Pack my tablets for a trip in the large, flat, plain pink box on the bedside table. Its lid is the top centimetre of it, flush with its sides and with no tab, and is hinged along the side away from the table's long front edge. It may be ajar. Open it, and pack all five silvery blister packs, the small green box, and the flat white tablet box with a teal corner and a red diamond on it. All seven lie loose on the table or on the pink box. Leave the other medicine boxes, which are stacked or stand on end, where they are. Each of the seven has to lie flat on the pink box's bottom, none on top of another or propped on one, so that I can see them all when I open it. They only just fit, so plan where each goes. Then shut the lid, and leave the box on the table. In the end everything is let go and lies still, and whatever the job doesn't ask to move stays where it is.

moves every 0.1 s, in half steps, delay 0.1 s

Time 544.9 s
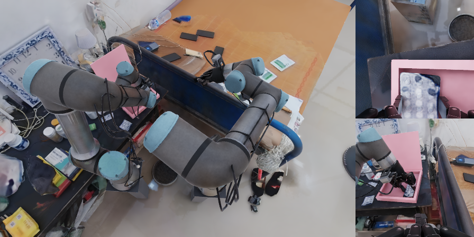C562 R522698406430564530552518583001 L453759426521596521433529432060

hold
hold
hold
L500500500500500500514
L500500500500500500509
L500500500500500500509
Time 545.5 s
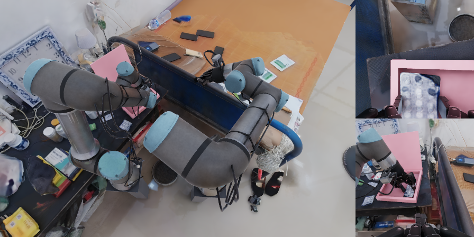C562 R522698406430564530552518583001 L453759426521596521433529432060

L500498500500500500509
L500498500500500500508
hold
hold
hold
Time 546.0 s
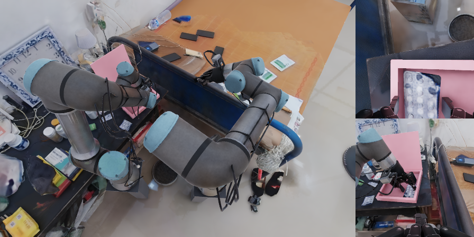C562 R522698406430564530552518583001 L452759426521596521433529432068

L494474494
L486450485
L467442444496494505511
L448442407491488507511
L431458365485482514511
L418472335479478516511
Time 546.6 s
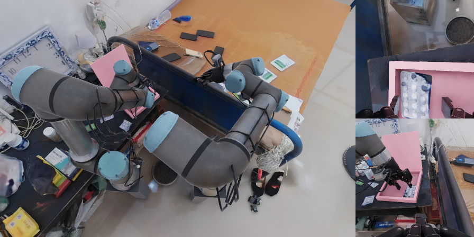C562 R522698406430564530552518583001 L449753421519596520434527430072

L412486316477476517500
L408494306474474518500
L405498301474474520500
L404500298474474520500
L415500321476478519500
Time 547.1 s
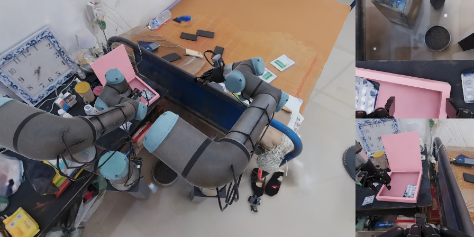C562 R522698406430564530552518583001 L436750394508599510442513420079

L428502345479480516500
L449502393486486510500
L469502432491492507500
L482502462497496503500
L491502482
